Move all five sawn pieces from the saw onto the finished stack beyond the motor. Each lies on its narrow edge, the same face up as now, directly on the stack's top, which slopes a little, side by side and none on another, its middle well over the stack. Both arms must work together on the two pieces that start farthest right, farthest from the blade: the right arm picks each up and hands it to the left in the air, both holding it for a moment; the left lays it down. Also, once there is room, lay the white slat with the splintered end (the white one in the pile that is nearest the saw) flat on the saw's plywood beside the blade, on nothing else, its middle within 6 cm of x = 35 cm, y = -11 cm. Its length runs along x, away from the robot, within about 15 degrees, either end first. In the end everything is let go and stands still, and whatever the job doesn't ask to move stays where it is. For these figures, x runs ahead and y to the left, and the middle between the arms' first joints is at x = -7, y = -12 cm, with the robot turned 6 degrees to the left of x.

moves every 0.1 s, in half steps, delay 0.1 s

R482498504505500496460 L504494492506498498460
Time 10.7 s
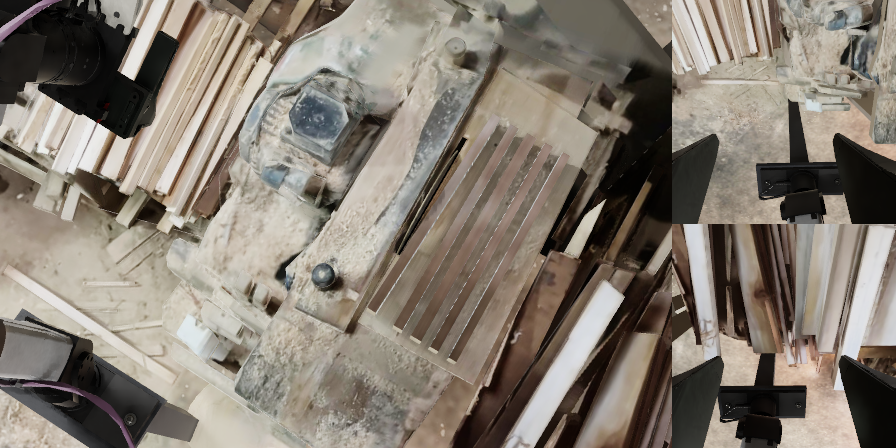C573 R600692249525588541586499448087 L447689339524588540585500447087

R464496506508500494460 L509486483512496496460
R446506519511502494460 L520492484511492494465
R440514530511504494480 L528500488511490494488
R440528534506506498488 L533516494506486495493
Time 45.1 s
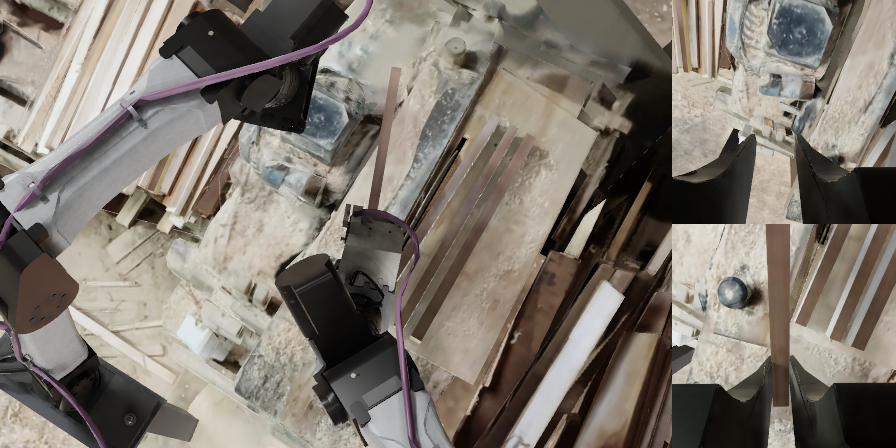C573 R509741295510577563598501483011 L487718347509590542598500478029

R483486514509498498490 L548472470510486500500
R483488514507500499490 L549474469510486497500
R483488514508502501490 L546468471512486496500
R484488515508502501490 L549472472513486494500
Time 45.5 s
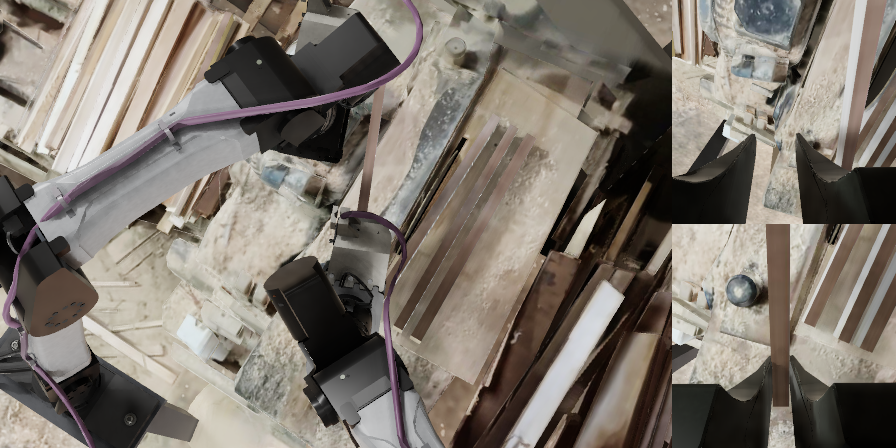C573 R507741295509577563599501485011 L496718338507591542598502480029

R486488514508502501490 L550482476513486494500
R487488516508502501490 L542488485512488496500
R488486514508502501490 L529496495510490497500
R488486514508502501490 L519500505510490497500
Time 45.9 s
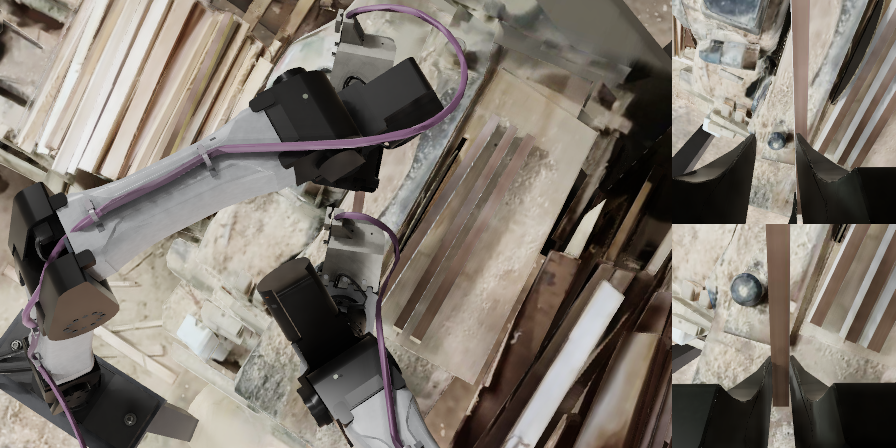C573 R505742295510577563599500485011 L505719331507590543598501482029

R490484516508502501490 L515502509509492498500
R490484516508502501490 L512506508510494500500
R491484515508502501490 L507506509508496501500
R493488511507502502490 L503502508507496502500
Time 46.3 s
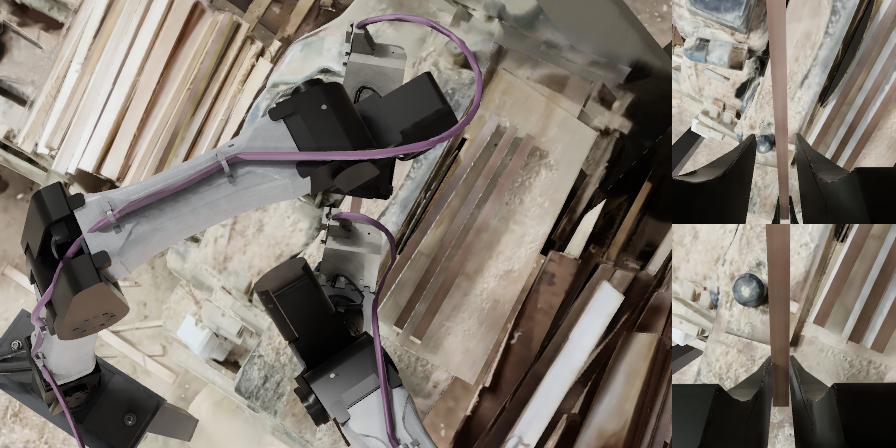C573 R505743295510577563599500484011 L508721330507589544599500484029

R496494508506502501490 L499502508508496504500
R498498504 L499500511508496504500
R500504500503502498490 L499500511508498501500
R503510498 L499500511508498501500
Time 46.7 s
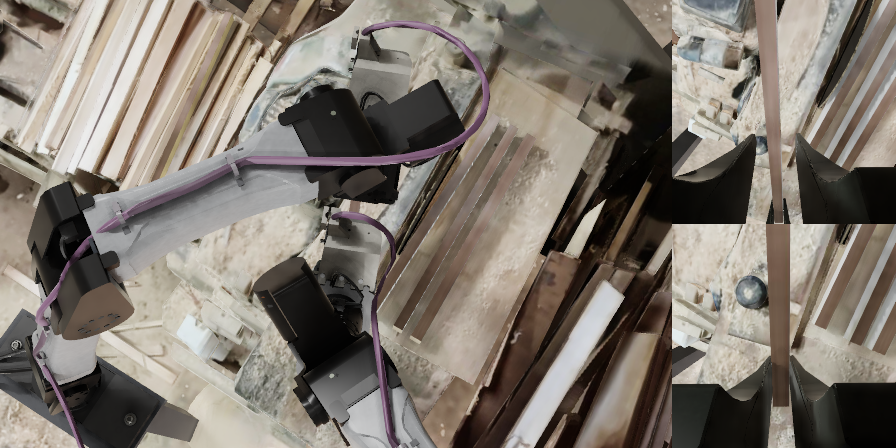C573 R504743296509576564599501484011 L510723330507589544599500485029

R505510496 L495498509507498502500
R505510496 L495492509507498502500
R505510496 L494490512507498502500
R505508496 L494490512507498502500
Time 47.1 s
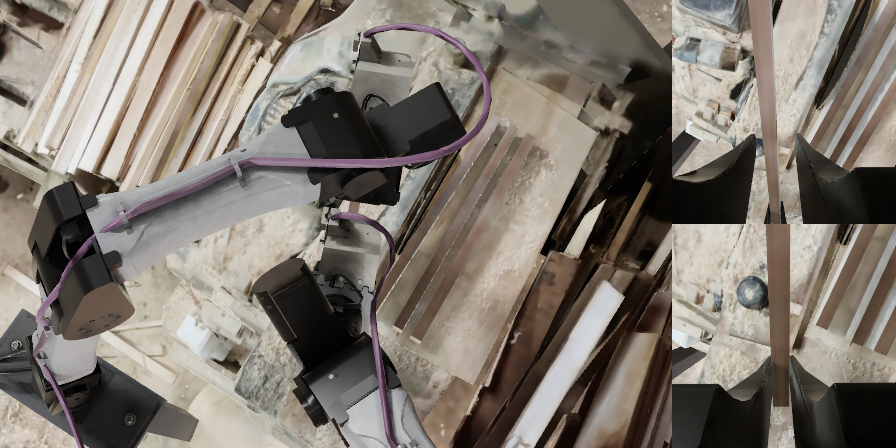C573 R504743296509576564599501484011 L510724330507589544599500485029

R505508496 L494490512507498502500
R505508496 L494490512507498502500
R505508496 L494490512507498502500
R505508496 L495490509507498502500
R503506498 L496490508506498501500
L499490506
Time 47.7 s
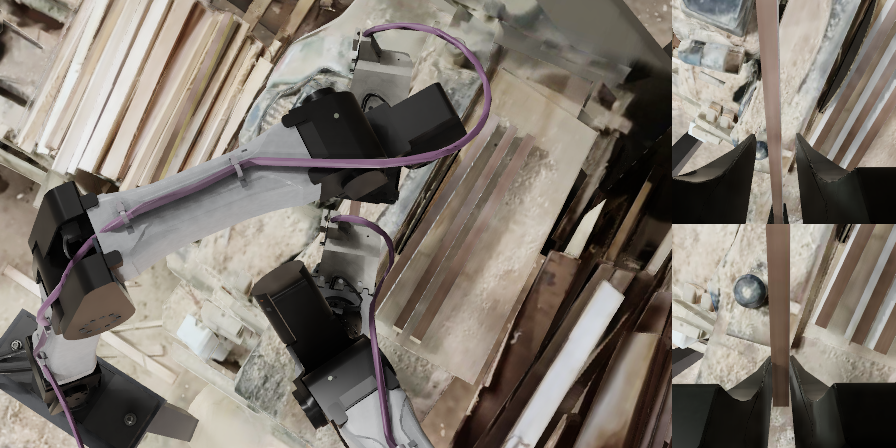C573 R505744295510576564599500484011 L510724330506589546599501485029

L500492503
L500492503
L500492503
L501492502
L501492502
L500492503
L500492503
L501492502
L501492502
L501492502
L501492502
L501492502
L501492502
L501492502
L501492502
L501494502
